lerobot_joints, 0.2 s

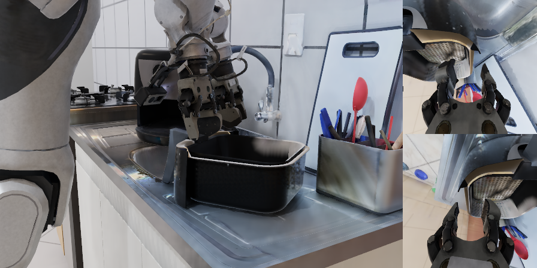R joints 59 -53 -64 -135 -26 -37 47, 269 -244 149, 5 -18 -98, 84 55 -6, 55. L joints 148 104 -140 -76 138 -13 38, 432 -127 145, 24 -19 -95, 82 56 10, 54. Camera -90 -913 320, 46 86 -22, 88 -47 0
{"right_j1.pos": 58.5, "right_j2.pos": -52.9, "right_j3.pos": -63.9, "right_j4.pos": -135.1, "right_j5.pos": -25.6, "right_j6.pos": -36.7, "right_j7.pos": 46.8, "right_grip.pos": 45, "left_j1.pos": 147.5, "left_j2.pos": 103.9, "left_j3.pos": -139.9, "left_j4.pos": -75.6, "left_j5.pos": 137.9, "left_j6.pos": -13.2, "left_j7.pos": 38.0, "left_grip.pos": 45}

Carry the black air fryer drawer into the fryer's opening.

{"right_j1.pos": 58.8, "right_j2.pos": -52.2, "right_j3.pos": -64.1, "right_j4.pos": -135.5, "right_j5.pos": -26.7, "right_j6.pos": -37.5, "right_j7.pos": 46.5, "right_grip.pos": 44, "left_j1.pos": 148.7, "left_j2.pos": 103.4, "left_j3.pos": -141.1, "left_j4.pos": -75.7, "left_j5.pos": 139.5, "left_j6.pos": -13.9, "left_j7.pos": 37.8, "left_grip.pos": 44}
